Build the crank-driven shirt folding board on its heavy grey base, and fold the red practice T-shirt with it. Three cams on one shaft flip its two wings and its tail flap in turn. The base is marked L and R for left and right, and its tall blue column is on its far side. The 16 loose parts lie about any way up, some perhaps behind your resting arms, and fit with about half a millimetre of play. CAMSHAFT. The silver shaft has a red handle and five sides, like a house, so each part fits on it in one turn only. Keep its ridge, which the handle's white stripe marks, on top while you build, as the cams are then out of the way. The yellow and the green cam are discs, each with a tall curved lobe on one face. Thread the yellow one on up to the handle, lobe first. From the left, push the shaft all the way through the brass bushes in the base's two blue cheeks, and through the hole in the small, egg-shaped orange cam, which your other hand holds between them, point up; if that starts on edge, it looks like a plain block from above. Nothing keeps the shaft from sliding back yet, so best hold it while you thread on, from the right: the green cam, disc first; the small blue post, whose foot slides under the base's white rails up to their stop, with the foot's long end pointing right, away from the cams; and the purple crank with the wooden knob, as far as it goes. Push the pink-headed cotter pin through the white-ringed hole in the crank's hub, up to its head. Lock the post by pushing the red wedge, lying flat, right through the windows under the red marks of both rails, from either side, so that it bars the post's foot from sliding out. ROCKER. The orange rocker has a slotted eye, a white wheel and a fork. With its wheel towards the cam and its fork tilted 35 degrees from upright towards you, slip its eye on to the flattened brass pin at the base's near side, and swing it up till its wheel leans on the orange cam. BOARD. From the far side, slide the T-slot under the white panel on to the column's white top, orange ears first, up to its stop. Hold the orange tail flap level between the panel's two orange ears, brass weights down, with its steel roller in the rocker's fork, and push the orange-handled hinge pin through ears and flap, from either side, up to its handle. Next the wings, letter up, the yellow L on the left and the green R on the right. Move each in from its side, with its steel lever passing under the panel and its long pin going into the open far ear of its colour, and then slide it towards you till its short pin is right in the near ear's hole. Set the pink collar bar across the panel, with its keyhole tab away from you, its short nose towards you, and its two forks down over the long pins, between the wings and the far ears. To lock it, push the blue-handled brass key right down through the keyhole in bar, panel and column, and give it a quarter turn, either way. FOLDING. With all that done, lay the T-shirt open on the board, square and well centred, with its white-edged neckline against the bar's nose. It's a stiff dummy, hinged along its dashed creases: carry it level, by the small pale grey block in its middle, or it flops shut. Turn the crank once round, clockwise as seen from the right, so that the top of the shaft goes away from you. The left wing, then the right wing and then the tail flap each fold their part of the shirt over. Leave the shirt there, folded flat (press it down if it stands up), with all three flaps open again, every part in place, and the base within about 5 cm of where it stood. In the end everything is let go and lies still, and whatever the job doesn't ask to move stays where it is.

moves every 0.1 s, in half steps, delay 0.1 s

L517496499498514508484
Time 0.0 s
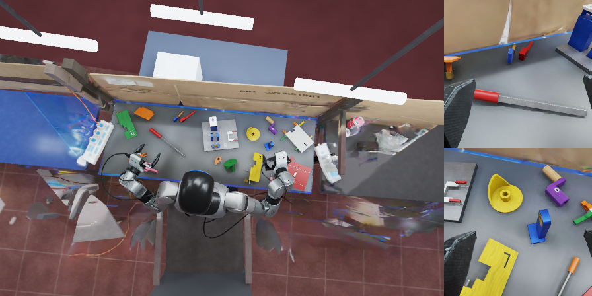C582 R557779287481561577598505520083e551774224 L416780292551524583586493450082e422789226

L535492495497526516484
L550492494496536522491
L558492494497540524500e462468487
L560496494497540524500e458462486
L564498495498540520500
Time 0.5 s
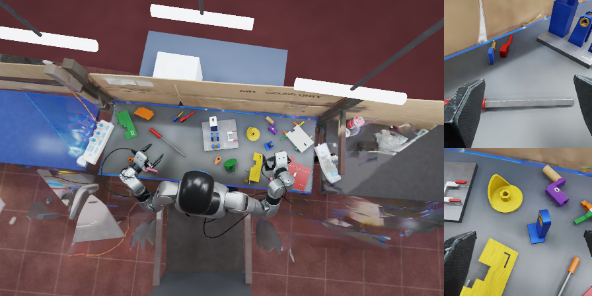C582 R557779287481561577598505520083e551774224 L426779291564535568572503431067e416785226

L565498498499540518500
L563504497498540520500
L564508495496538522500e459462513
L564512494496538522500e458456517
L569514493496540520500
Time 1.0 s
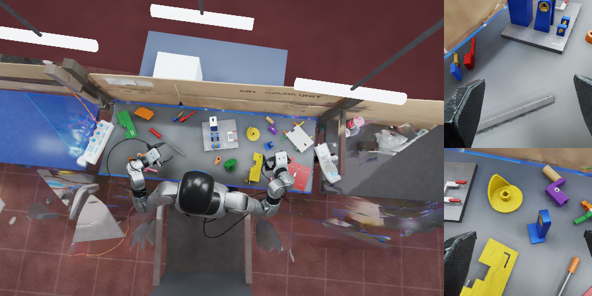C582 R557779287481561577598505520083e551774224 L439781290574549545547510412067e408778230

L568514495499538518500
L568520495496538520500
L566524494496536522500e470462562
L564528495496536522500e473458571
L567530492494536521500
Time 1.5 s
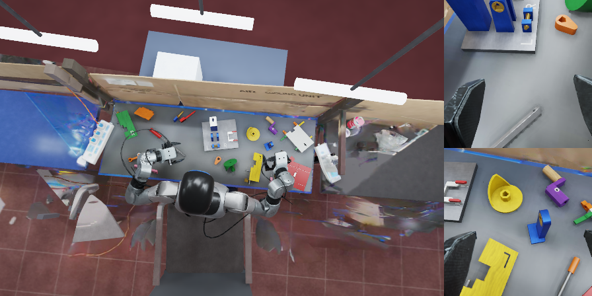C582 R557779287481561577598505520083e551774224 L454785289575562521516514402067e402771242

L567532492494536519500
L565536490492536521500
L564542487490534522500
L562546489489534524500
L558552486488534526500
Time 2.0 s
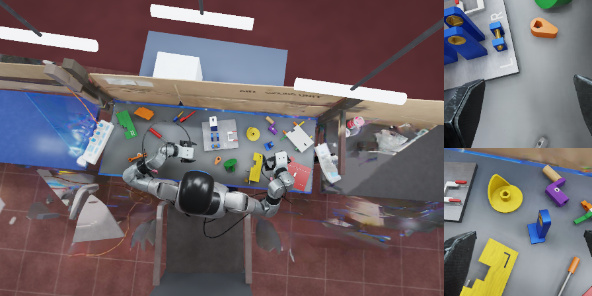C582 R557779287481561577598505520083e551774224 L471790288569573498483514402067e403765263

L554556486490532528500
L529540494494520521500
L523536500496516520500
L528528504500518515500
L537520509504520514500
